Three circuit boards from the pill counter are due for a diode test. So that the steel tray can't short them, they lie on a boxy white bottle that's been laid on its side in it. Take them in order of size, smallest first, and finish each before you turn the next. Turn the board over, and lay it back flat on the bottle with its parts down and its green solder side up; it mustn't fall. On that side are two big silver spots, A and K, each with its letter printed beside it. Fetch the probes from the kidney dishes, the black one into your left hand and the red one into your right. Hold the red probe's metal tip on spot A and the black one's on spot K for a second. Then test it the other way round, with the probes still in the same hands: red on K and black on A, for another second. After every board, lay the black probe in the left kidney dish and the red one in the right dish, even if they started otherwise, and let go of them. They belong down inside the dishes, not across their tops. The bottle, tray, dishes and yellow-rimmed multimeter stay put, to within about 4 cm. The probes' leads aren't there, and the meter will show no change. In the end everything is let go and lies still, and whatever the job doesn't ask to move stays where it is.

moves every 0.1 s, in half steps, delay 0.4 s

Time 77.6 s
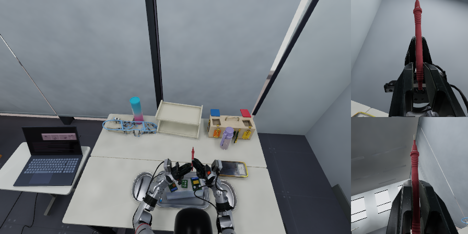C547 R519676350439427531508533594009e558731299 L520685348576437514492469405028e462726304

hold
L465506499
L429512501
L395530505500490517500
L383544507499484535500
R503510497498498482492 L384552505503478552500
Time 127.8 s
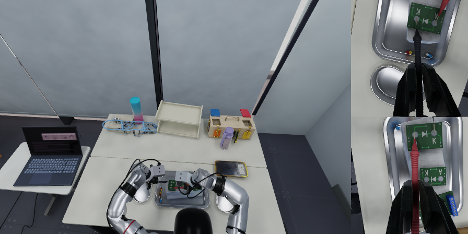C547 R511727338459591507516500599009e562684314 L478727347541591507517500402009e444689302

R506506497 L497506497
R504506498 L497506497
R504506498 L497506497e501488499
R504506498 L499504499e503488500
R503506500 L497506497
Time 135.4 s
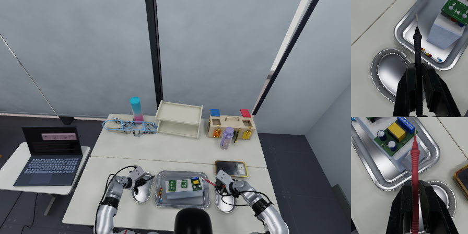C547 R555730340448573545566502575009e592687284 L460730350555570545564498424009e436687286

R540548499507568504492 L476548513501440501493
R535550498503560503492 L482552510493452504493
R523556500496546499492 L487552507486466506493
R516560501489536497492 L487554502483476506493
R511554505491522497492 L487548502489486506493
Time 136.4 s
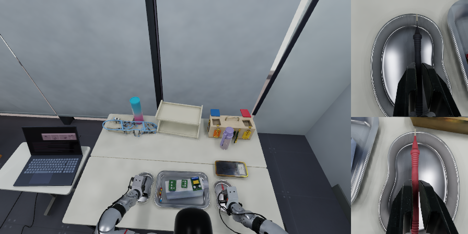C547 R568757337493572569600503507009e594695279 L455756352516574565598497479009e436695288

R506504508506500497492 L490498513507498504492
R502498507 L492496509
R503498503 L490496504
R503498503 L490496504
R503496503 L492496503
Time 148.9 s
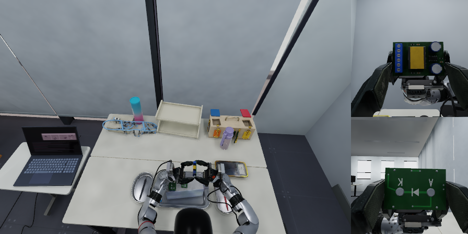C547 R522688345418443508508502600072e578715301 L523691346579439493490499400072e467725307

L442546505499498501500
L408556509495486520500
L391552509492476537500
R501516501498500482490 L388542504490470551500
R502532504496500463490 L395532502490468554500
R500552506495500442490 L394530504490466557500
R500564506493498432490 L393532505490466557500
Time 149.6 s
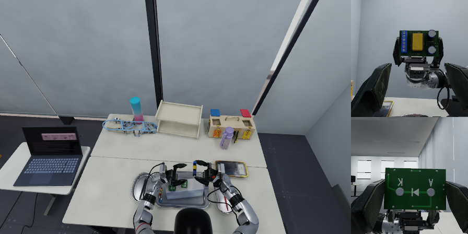C547 R522688345418443508508502600072e579713301 L508702347586450502499495400072e459724302

R503572508491500425490 L393534508488464555500
R506574508489500425490 L393536508487462557500
R509576508489502425490 L397546509486456553500
R512576511489504425490 L403554512484452551500
R514578511491504425490 L418564513482446541500
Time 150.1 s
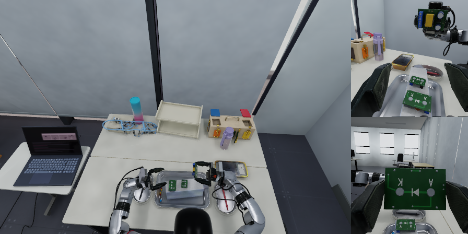C547 R522696346402480507508499600072e582705300 L484712348596495528528491404072e440713289

R516578510490504424490 L430570516481442537500e489480459
R517578508490504424490 L444578518481438529500e494496466
R517576508489504425490 L450578521482436527500
R519576507490504429490 L454580517481438526500
R521572509490504432490 L455580512479442522500
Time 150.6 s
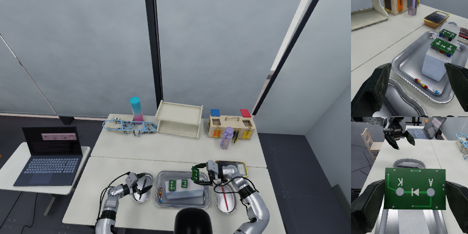C547 R523710347407537507507499600072e581694303 L464729349574536557564492423072e434704279

R520576508493506449490 L462570508482454516500
R517578508495506465490e481522517 L468556502485464513500
R516566507498506482490e495532509 L477532500492478509500
R507550507501504493490 L484514499494488506500
R506530508 L489502500
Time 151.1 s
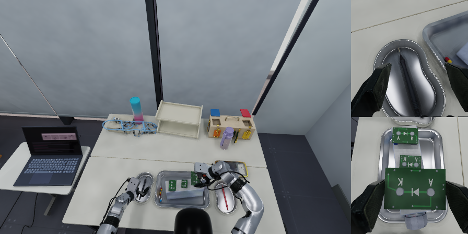C547 R524725347437577502505501600072e576689308 L456747352536556575591497458072e433705275

R503526506 L492498500
R502514504 L490496502
R502508504 L490496502
R502504504 L490496502
R503504503 L492498500
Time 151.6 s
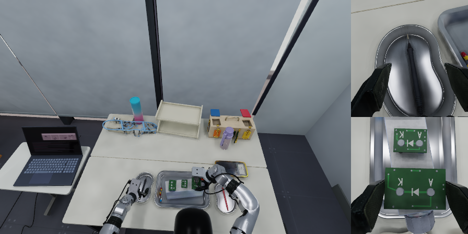C547 R525736348443582503508502600072e574693310 L454751352528560575594498466072e434708276

R504504504 L493498502
R504504504 L496498502
R503502503
hold
hold
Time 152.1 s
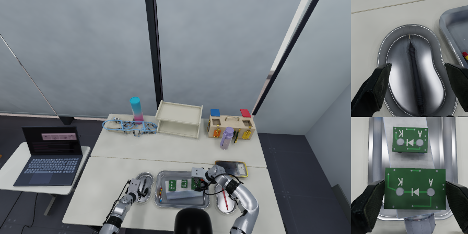C547 R525737348443582503507501600072e574694310 L453751352527560575594499467072e434708276

hold
R501502501500500500514 L500500500500502500460
R501502501500500500511 L500500500500502500460
R500500500500500500507 L500500500500500500473
L500500500500500500492
hold
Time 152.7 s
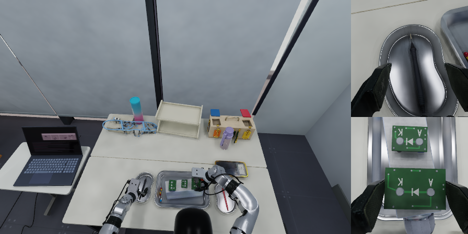C547 R525737348443582504508501600073e574694310 L453751352526560575595499467058e434707276

hold
hold
hold
R517466497499504501500
R537434494500508503500
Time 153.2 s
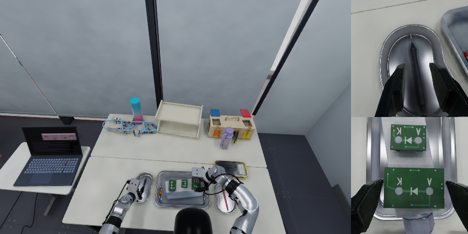C547 R526737348443582504508501600080e576693307 L452751352527560575594499467032e434707276

R577438480506532514500
R605464468509552525500
R612488461512564531500
R594492463513562532500
R576502473518564528500
R566514480519568524500
R546538486517570519500
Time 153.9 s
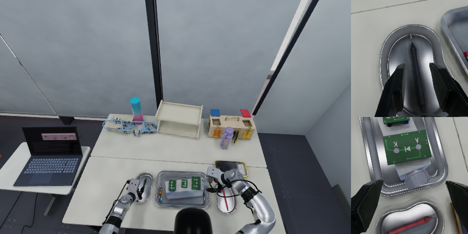C547 R547730344441577526540499592080e587689294 L452751352527560575594499467032e434707276

R538556492516574515500
R530570495512574511500
R534572494509574508500
R527560492506558506500
R522548491504546504500
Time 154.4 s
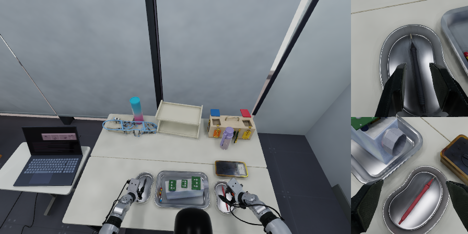C547 R563738339456564563581499558080e593686275 L452751352527560575594499467032e434707276

R517526494501526501500
R510514493499512501500
R507506493
R505506491
R505508491
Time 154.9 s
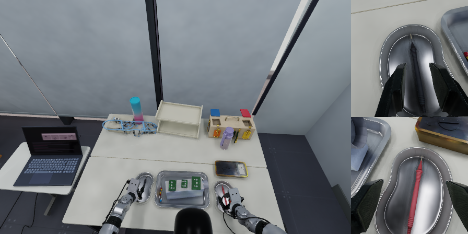C547 R567750339482559579598500522080e594691276 L452751352527560575594499467032e434707276

R505508491
R503506494
R503502497
hold
hold
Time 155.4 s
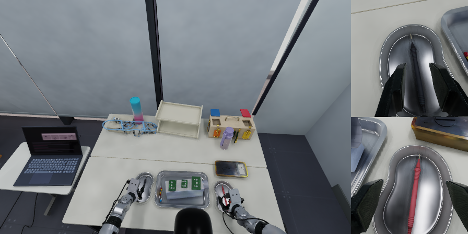C547 R568750338483559579598501520080e594692276 L452751352527560575594499467032e434707276

hold
hold
R502520504494514497460 L504520504496486502500
R504542510489528497460 L507540510492472503500
R503550508490524499464 L510552504490476502500
R507544507496514499483 L504556496490486502500
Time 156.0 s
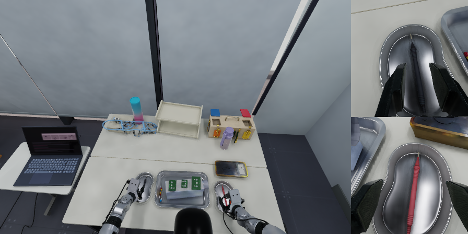C547 R568750338484559579598501520080e594693276 L452751352527560575594499467032e434709276

R509534505500506497493 L498544496493496502500
R504526504 L497534497
R502512504 L499520499
R500504503 L501512499
R499498504 L503506500
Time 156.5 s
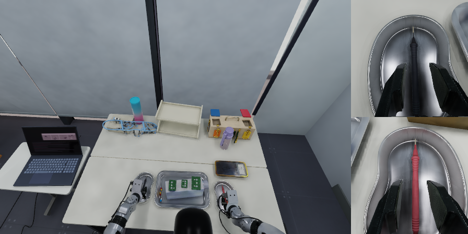C547 R569760339494565576600502506030e594699279 L454759354516564575598499480032e436714278

R496498504 L504504498
R497498503 L504502498
R497498503 L504502498
R497498503 L504502498
L503502500
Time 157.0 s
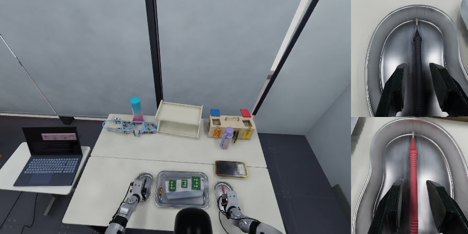C547 R569762339495564576600501506030e594701280 L453761354516564575598499480032e437715278

hold
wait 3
R499500501500500500470 L500500500500500500469
R499500501500500500470 L500500500500498500469
R501500501500500500485 L500500500500498500484
R501500501500500500492 L500500500501500499493
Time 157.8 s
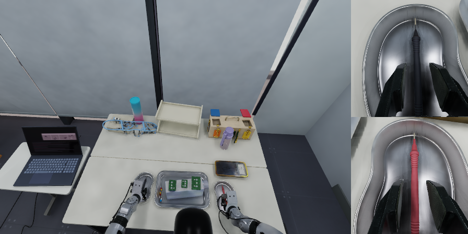C547 R569762339495564577600500506030e594701280 L454762354516564575598499480032e437715279

R500500500500500500492 L500500500501500499493
R500500500500500500492 L500500500500500500493
hold
hold
R500466500503492500492 L501464499503508500493
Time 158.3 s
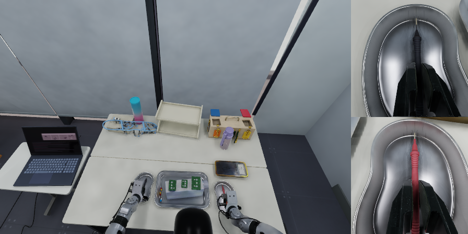C547 R569762339495564577600500506009e594701280 L454762354516564575598499480009e437715278

R497434500506486500492 L504428498507518498493
R487400505504464501492 L527390498506542497493
R475388506499446504492 L548374499503560497493
R472390506493436502492 L559376493499570499493
R468398502490434502492 L563384489496572499493
R469408503486434497492 L573402481490570507493
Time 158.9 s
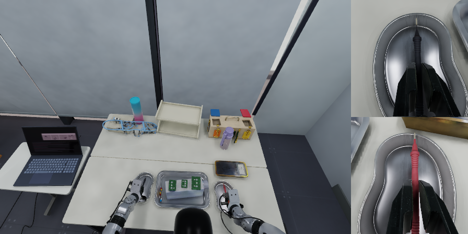C547 R569751340488561579599498516009e594694277 L454752353524563574595501469009e435709279

R476414508486436489492 L576422476485568516493
R469432512481440479492 L595458464477560527493
R466448512478444474492 L611486459472554535493
R464470515475454465492 L621512455471544542493
R465486516475460460492 L622520459474538547493
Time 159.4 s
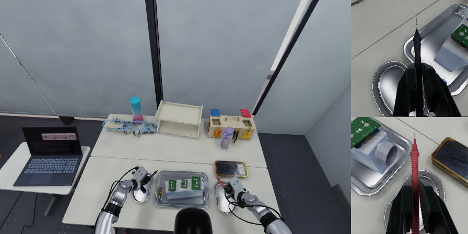C547 R561727342451565558576500565009e592684277 L472723352559563550562503422009e437695288

R469500515477468461492 L604524467477528544493
R476506513479476464492 L586520474482522539493
R487510510485486475492 L555518486488512527493
R492510509490492482492 L535514495493506519493
R497510506494498492492 L514514503496500510493
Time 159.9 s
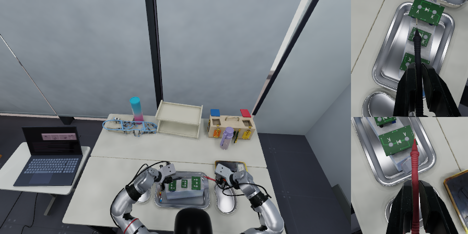C547 R548720345451584524541499591009e587685294 L503719343552584515524502403009e449691308

R497508506 L507514504
R499510504 L503512506
R496512504 L506514506
R493506504 L506504506e501494499
R493498504 L503498506e501488499
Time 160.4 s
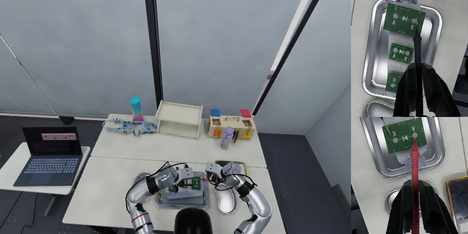C547 R546722346461591513534501594009e580684303 L511723340541591505517498401009e461688316

R494494503 L501496501
R494494503 L502498504
R494494503 L502494504
R494496503 L502494504
R496496502 L502496504
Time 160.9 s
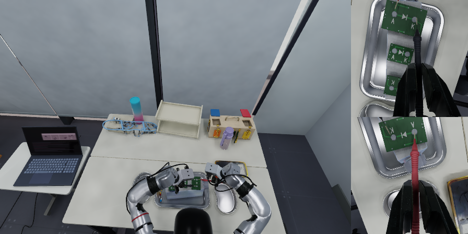C547 R546725346462591513534501594009e580685303 L511725340541591505517498402009e462688316

R496496502
hold
hold
hold
R499506499 L501506499
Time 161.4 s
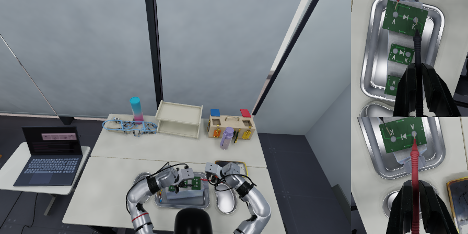C547 R546724346461591513534501594009e580685303 L511725341541591506518499402009e462688316

R496512496 L501514496
R496514496 L501514496
R498512496 L501510496
R499510499 L501508499
R500510497 L503508497
R500510497 L503508497e497492497
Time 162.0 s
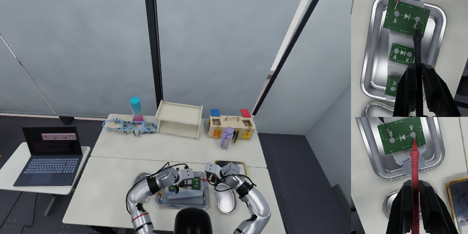C547 R545725346461591514534501594009e580686303 L511726341541591507518499402009e462689316

R500510497 L503508497e496490496
R501506499 L500508494
R501506499 L499506499
R501506499 L497504497
R500506497 L496504499
